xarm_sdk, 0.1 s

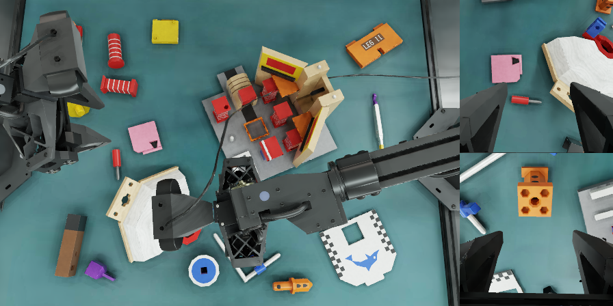R -118 -23 123, 2 -1 -100, 100 9 2, 58. L -5 178 263, 4 -52 -85, -96 -26 11, 50. Camera -158 14 784, 21 -3 -98, 0 -100 3
right.set_servo_cartesian([-118.5, -23.2, 123.2, 179.1, 0.7, 94.9])
right.set_gripper_position(688)
left.set_servo_cartesian([-5.1, 177.9, 263.4, 172.7, -30.9, -71.1])
left.set_gripper_position(594)

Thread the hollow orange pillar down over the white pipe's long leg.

right.set_servo_cartesian([-120.2, -22.9, 114.7, 178.8, 1.3, 94.9])
left.set_servo_cartesian([-5.2, 177.9, 263.2, 172.7, -30.9, -71.1])
left.set_gripper_position(597)
